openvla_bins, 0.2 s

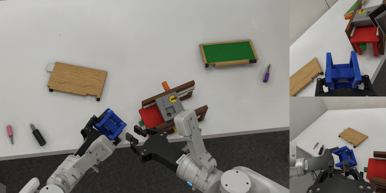R -21 89 940, -78 -42 47, 63 -52 58, 23. L -93 77 1049, 48 -60 64, 72 69 11, 53. Camera 1060, 0 -39 -92

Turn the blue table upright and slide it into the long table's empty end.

131 124 123 106 124 136 81 131 128 124 146 119 142 41
